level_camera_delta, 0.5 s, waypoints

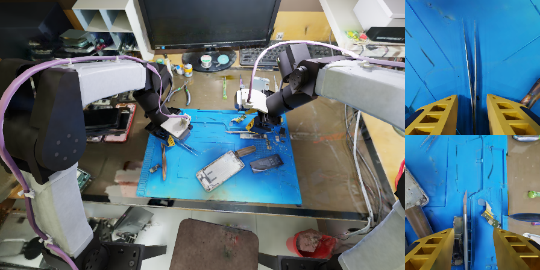R 124 476 315, -53 84 13, 3 -14 99, 42. L -100 535 286, 34 90 -26, -60 -1 -80, 29. Camera 546, -2 87 48, 100 3 0

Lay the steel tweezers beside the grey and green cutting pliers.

R492504493498497505500 L500500500500500500499
